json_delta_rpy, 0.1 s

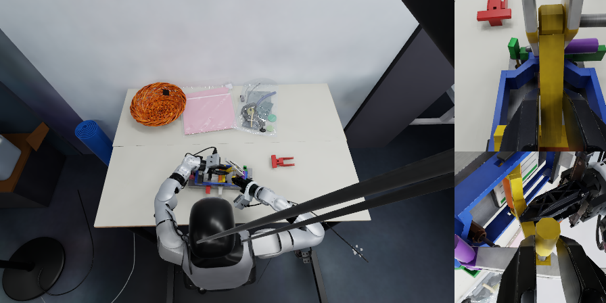R 272 -68 134, 61 63 -48, 4 59 81, 14. L 333 -38 94, -9 -90 -42, -100 10 -1, 14. Camera -104 -33 1046, 49 -1 -87, -5 -100 -2

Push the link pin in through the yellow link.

{"right": {"position": {"x": 1.6, "y": -0.4, "z": -0.2}, "rotation": {"roll": 0.0, "pitch": 0.0, "yaw": -0.3}, "grip": 0.00}, "left": {"position": {"x": 1.8, "y": 0.4, "z": 0.5}, "rotation": {"roll": -0.1, "pitch": -0.4, "yaw": 0.4}, "grip": 0.12}}
